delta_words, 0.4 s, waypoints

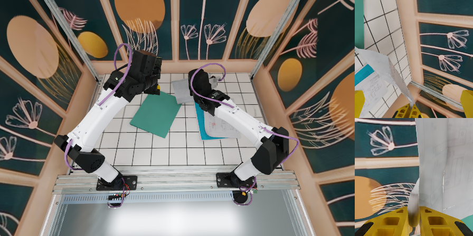R 80 536 538, -6 34 94, 12 94 -33, 8. L -86 480 493, 23 56 80, 10 -83 55, 93. Camera 845, 0 87 50, 100 0 0

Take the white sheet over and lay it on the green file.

R left 29 up 42 near 7 tipaway 7 cw 3 tipleft 4 close 8 L right 17 up 9 near 1 tipnear 3 tipright 5
